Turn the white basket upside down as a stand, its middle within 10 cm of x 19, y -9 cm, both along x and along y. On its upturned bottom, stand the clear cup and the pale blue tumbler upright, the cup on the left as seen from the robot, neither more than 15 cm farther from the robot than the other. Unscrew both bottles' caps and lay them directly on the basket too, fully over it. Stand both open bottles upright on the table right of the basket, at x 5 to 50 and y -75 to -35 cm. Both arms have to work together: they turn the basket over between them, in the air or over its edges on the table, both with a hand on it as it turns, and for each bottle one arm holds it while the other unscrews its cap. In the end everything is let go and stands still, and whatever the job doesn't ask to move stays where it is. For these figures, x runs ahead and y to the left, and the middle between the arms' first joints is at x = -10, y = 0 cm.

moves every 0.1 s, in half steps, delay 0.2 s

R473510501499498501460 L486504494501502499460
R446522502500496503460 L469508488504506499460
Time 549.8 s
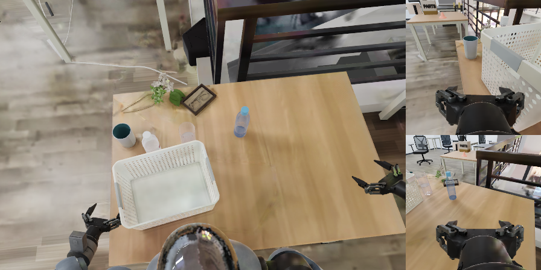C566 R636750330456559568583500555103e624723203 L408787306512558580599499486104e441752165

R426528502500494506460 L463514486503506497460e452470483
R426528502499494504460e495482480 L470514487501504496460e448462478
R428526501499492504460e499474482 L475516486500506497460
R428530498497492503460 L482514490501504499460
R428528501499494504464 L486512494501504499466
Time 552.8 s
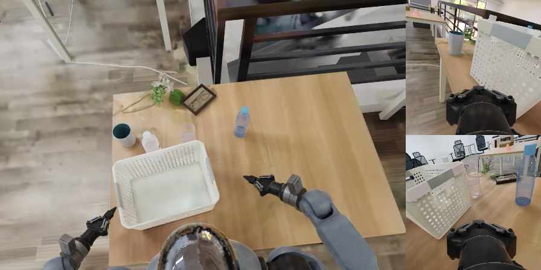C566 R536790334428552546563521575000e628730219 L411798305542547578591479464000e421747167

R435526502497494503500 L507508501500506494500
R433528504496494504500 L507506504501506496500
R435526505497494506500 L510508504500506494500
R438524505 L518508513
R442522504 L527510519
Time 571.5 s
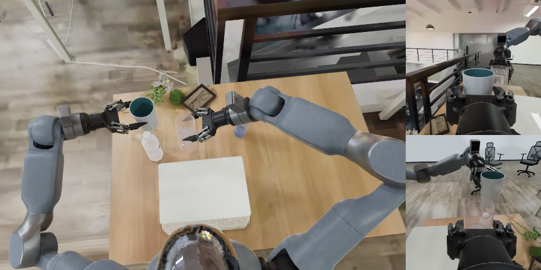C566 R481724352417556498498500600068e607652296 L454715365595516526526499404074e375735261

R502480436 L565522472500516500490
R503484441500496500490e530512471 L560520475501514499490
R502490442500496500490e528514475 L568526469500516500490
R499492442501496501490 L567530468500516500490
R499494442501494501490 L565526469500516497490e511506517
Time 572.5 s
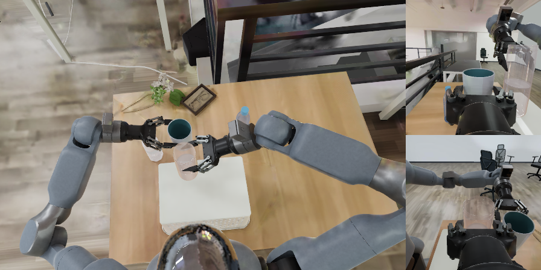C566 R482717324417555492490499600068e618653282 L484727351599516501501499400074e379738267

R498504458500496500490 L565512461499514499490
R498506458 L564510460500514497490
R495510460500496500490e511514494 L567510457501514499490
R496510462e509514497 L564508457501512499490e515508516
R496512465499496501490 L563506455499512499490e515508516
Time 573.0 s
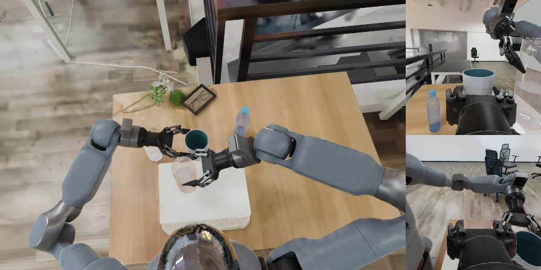C566 R481718313417555490487500599068e621655279 L498731342598516491491499400074e384741271

R495514463 L564506454500514500490
R496516467500496500490 L564502457501514499490
R497522472 L553508462501510499490
R497524480 L541512471501508499490
R497524483 L534512475500508497490
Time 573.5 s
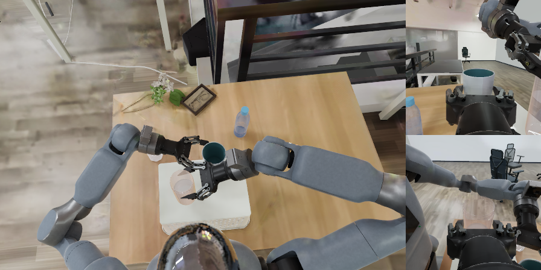C566 R480722304418555487484499599068e622657279 L511734332597516482482499402074e387744274

R499516490 L527506482
R500516494 L516510490
R500518500 L511514494
R500518500 L511514494
R500516500 L510512496e500498503
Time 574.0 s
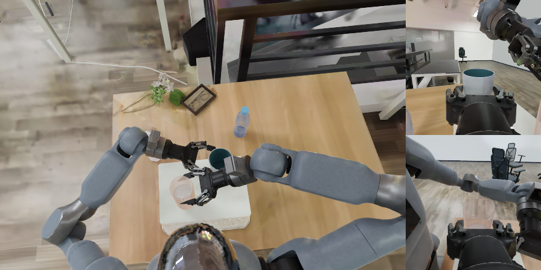C566 R480727301418555487484499599068e622658280 L516737328596516479479500402074e389746274

R499512499 L510508496e500496506
R500512500 L504508499
R500514500 L501508501
R500514500 L501512501
R500508497500498500535 L503510500500500500530
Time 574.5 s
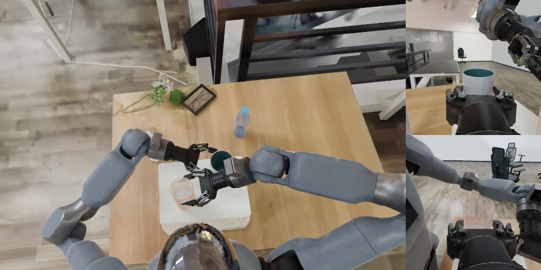C566 R479730302418555487484499599068e622659281 L517740328596515478478500403074e389746274

R501502499500498500535 L501504499500500500530
R500502500499500499532 L501502499500500500526
R500502503500502500514 L501502499500500500509
R500500503
hold
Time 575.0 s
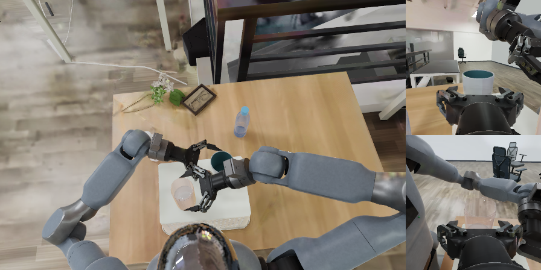C566 R479731301418555486483500599101e622659282 L517741328596515478478500403102e389746274

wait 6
R523482506 L473498507
R542464509 L446496514
R552456519 L432494525
R556458523 L436492526
R555460524 L443492525
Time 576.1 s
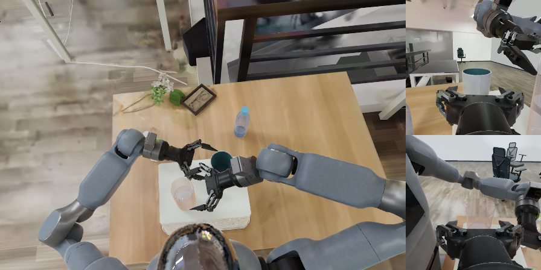C566 R485727301418555486483500599103e626663275 L510741329596515477477500403103e387745273

R553476534 L463496534500496503500
R556492546501504499500 L481498541e497476520
R556498549 L491500540501498504500e500476525
R553502551500504500490 L497504540501496504460
R553510554500506500490 L505502542501496504460
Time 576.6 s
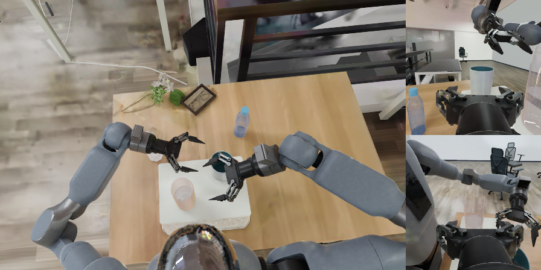C566 R500721308418556486483500599103e634673265 L501741336596517479479499402103e385741273

R552512553500506500493e510532490 L512502538500498503468
R550516551 L515500538501498501487
R549518556503504500500 L517502540500498503500e514484534
R549520556501506499500 L518500538e514480534
R548522551499506499500 L518500538503498503500
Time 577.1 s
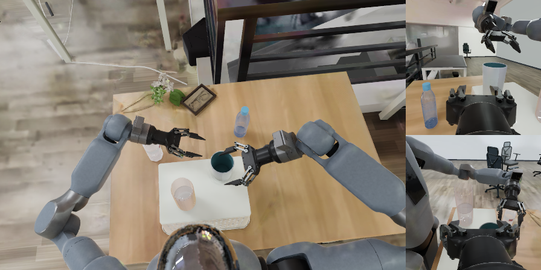C566 R513724320418556489486499599093e636679262 L501743346596521483482499402061e387738279

R548526554 L520504537
R546528553500506500500 L520502534500498503500
R548530554500506497500 L521502536500498503500
R546532553499506499500 L522500537501498504500
R545532554 L524502536e518482530
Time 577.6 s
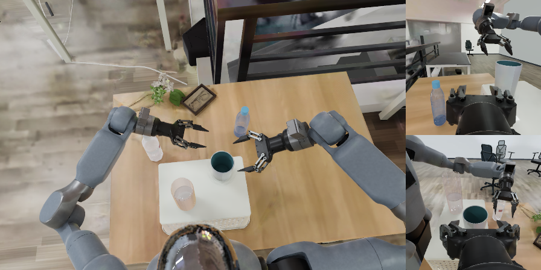C566 R524730332418557492489499599093e636679263 L504745355596524485485499401061e391735286

R543536553499504499500 L522502534500498503500e518480530
R542538554500506497500 L522504537501496504500
R542538551500506497500 L524502533
R539538551499506499500 L527502533500498503500
R539540554 L525504534
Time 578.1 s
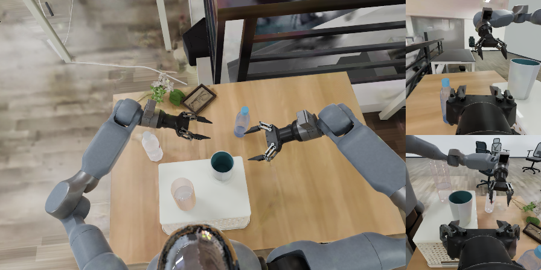C566 R534738345418557495493499600093e633676269 L508746365596527488488500401061e395732292

R538542553499504499500 L525502534500498503500
R536542554500506497500 L525504534501498504500
R535540555500506497500 L527504533
R532538555 L527502533501498501500
R531540557499504499500 L525506531500496503500e524478524
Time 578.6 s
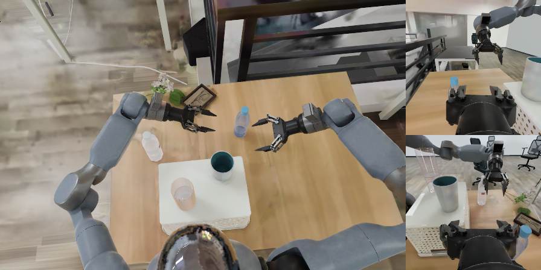C566 R543748357418558497496499600093e629674278 L512748373595530491491500400061e402731298

R529542558e477514548 L527504533500498503500e527476527
R529542555500504497500e478518546 L527504530501500504500
R528540560 L525504531501498504500
R524540561500504497500 L527504533
R524540561 L528502531500498503500
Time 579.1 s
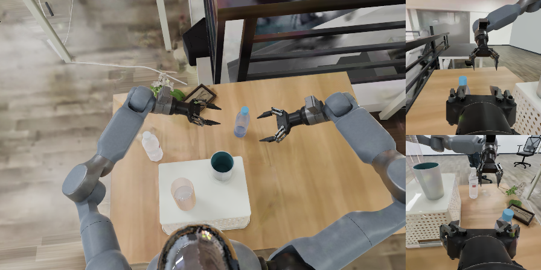C566 R549758371418558499499500600093e623676291 L517751382594533494493500400061e408727304

R521538558500504500500 L528504529
R517536554 L527504527500498503500
R514534545 L527504521
R511526540500502497500 L524502519500500503500
R508516526 L517500511e517480514
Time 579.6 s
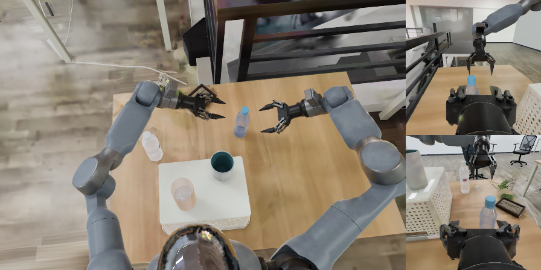C566 R553767384418558501501500600093e615682303 L521753389593536496496500400061e416725309

R501512518 L520498506e513482510
R496514516 L521502507
R493516515 L525500503
R496512513 L524500502
R497510511 L520498503501500501500
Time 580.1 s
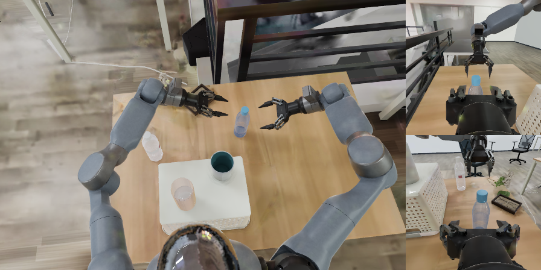C566 R553772390419559501502501600093e610686309 L524755392593537496496499400061e420722311

R496508510 L520498503
R496508510 L520496500
R496508510 L521498499
R499508507 L518498499
R499504504 L516496499
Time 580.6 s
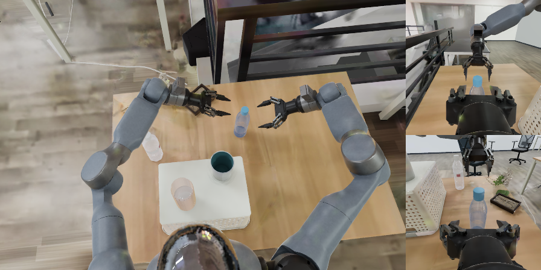C566 R552774392419559501502501600093e608688311 L527755393593538497497500400061e422722312

L513496499e506488506
L511496497e503488506
L509496497
L507494499
L509494497
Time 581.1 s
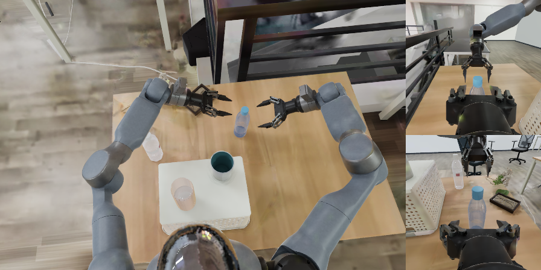C566 R552775393419559502502500600093e607689312 L528756393592538497497500400061e423721312

L507496499
L504498499
hold
hold
hold
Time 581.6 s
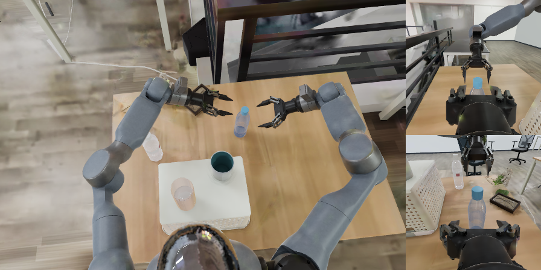C566 R552775393419559501502500600093e607689312 L529755393593538497496500400061e424721313

hold
R476518501 L521508499
R452536502501498501500 L541518499
R448540495 L548522495
R453538495499496501500 L541526496
R452536497499496501500 L538524499
R453532498499496501500 L537522497499498501500
